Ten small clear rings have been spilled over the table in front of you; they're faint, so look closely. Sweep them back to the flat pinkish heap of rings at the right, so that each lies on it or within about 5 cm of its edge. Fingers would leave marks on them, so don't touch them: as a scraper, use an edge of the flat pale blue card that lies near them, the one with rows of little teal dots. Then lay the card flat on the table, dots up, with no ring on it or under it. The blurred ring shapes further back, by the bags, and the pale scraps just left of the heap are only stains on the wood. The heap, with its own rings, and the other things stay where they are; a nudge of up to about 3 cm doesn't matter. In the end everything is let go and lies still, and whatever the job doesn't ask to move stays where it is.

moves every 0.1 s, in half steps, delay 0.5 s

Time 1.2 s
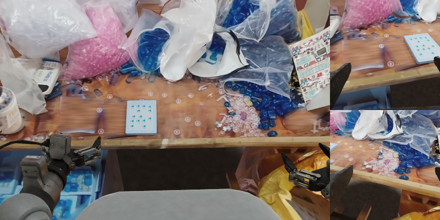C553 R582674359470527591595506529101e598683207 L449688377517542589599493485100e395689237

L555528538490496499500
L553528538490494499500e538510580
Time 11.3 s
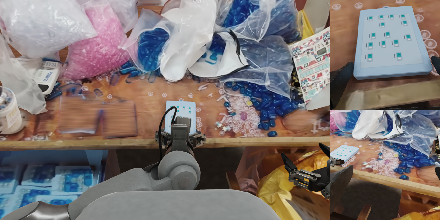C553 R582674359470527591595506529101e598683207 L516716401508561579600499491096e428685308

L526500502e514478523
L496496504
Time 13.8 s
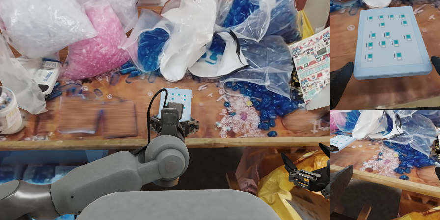C553 R582674359470527591595506529101e598683207 L507705405510561579599499488096e417673314

L435504511
L433504511
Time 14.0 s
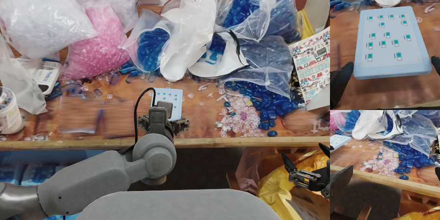C553 R582674359470527591595506529101e598683207 L500706406510561578599498488095e411672312

L435504513500498500490
L433506513
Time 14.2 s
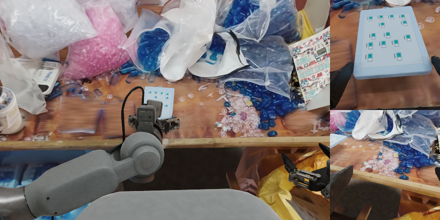C553 R582674359470527591595506529101e598683207 L494707408510561579599499489095e405670310

L433506513
L429506513500498502490
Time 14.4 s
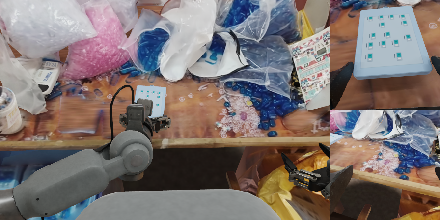C553 R582674359470527591595506529101e598683207 L487707409510561579599499489095e401668307

L431504513
L431506513500496500490
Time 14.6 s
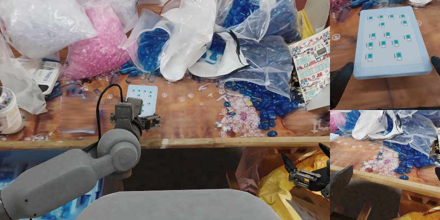C553 R582674359470527591595506529101e598683207 L480707410509561579599498489095e396666305

L429506515
L429506515
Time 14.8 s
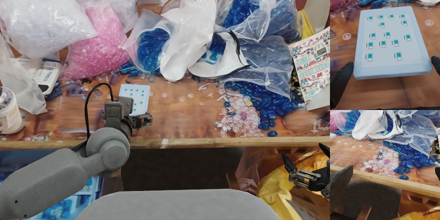C553 R582674359470527591595506529101e598683207 L474708411510561579599498489095e392664302

L429504515
L429506513
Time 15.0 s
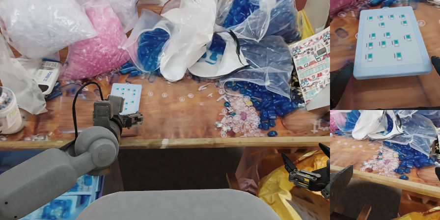C553 R582674359470527591595506529101e598683207 L467708412509561579599499489095e389662299

L429508513502498502490
L427508513
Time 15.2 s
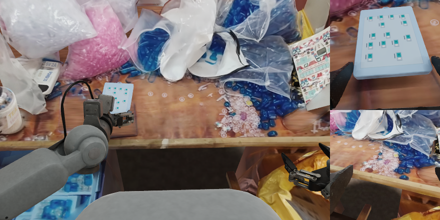C553 R582674359470527591595506529101e598683207 L461709414509561579600498490095e385660296

L438518508
L446526506
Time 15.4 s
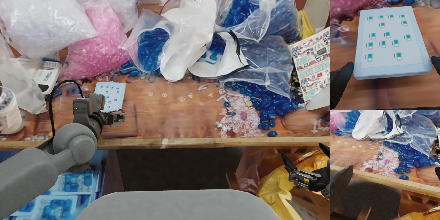C553 R582674359470527591595506529101e598683207 L454709415509561579600498491095e383658293

L470534500
L484536495
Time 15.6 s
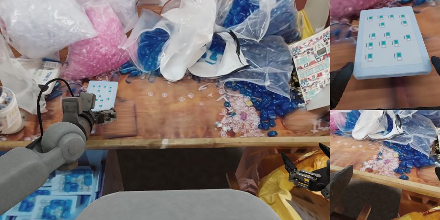C553 R582674359470527591595506529101e598683207 L447710416508561579600499491095e380656291

L508524495
L522510498
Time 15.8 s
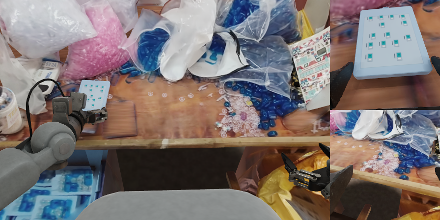C553 R582674359470527591595506529101e598683207 L441711418508560579600499491095e378655288

L546502501
L562502502
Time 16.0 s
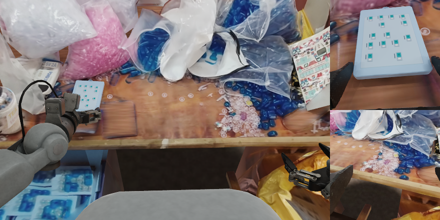C553 R582674359470527591595506529101e598683207 L436713418508560580600499491095e377654287

L576500501
L574500501
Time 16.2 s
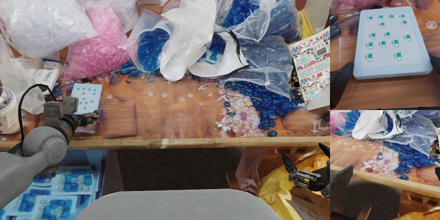C553 R582674359470527591595506529101e598683207 L435716418507560580600499491095e377655286

L574498501
L574500499
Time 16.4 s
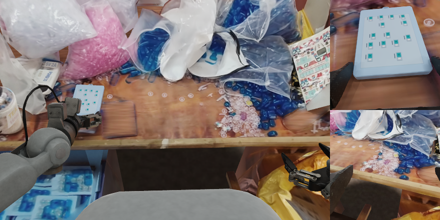C553 R582674359470527591595506529101e598683207 L438717418507560580600500492095e378656287

L572500499e542534529
L572500501e544534529
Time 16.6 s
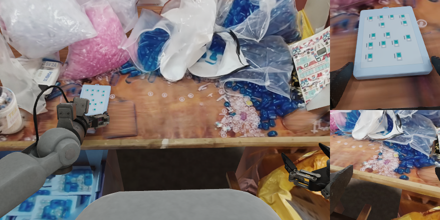C553 R582674359470527591595506529101e598683207 L444717418507560580600500492095e381658290

L570500501
L568500501
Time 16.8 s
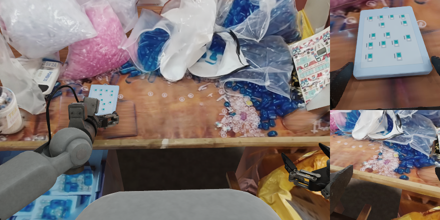C553 R582674359470527591595506529101e598683207 L451717418507560580600500492095e384661294

L568502501
L570502501
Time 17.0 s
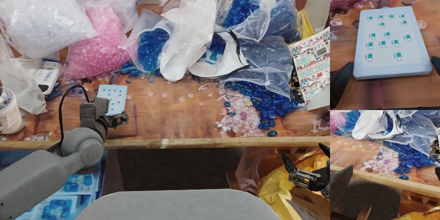C553 R582674359470527591595506529101e598683207 L459717418507560580600500492095e388664297

L570500503
L568500503
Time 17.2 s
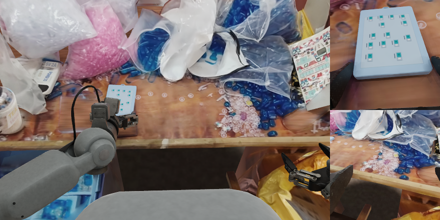C553 R582674359470527591595506529101e598683207 L466717418507560579600499492095e392667299

L566500503
L568502501
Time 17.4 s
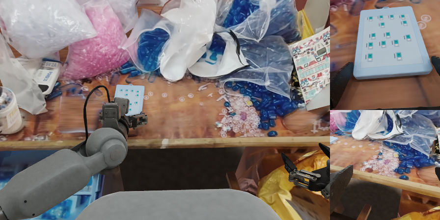C553 R582674359470527591595506529101e598683207 L473717418507560579600499492095e397669303

L568500501
L568502503
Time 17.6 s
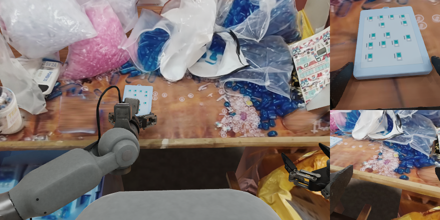C553 R582674359470527591595506529101e598683207 L480717418507560579600499491095e401671306

L566500503
L568502503
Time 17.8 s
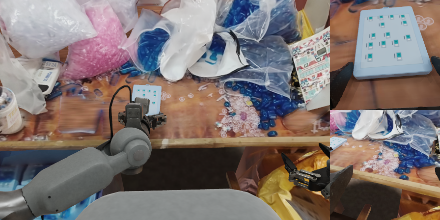C553 R582674359470527591595506529101e598683207 L487717418507560579600499491095e407673309

L568500503
L566502501
